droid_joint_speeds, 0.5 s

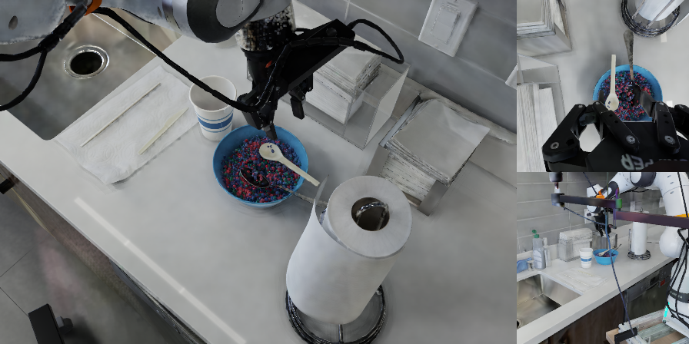R joints -2 31 8 -89 -25 121 -86, 708 -11 169, 7 -29 -95, -97 -22 0, 60. Camera 417 -410 825, 27 44 -85, 86 -51 1

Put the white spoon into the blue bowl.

[0.00, 0.00, 0.00, 0.01, 0.00, 0.00, 0.00, 0.32]
